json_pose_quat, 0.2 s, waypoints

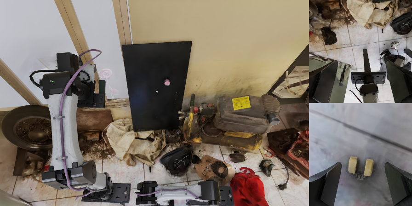R -33 8 25, -29 41 -87, 87 48 -6, 78. L 271 270 778, 48 -1 -88, -2 -100 0, 87. Camera -116 13 1379, 56 1 -83, 3 -100 0
{"right": {"position": [-0.033, 0.008, 0.025], "rotation": [0.237, -0.499, -0.827, -0.104], "gripper": 0.078}, "left": {"position": [0.271, 0.270, 0.778], "rotation": [0.005, 0.969, -0.008, 0.247], "gripper": 0.087}}

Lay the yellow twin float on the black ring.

{"right": {"position": [-0.033, 0.002, 0.021], "rotation": [0.228, -0.511, -0.823, -0.097]}}
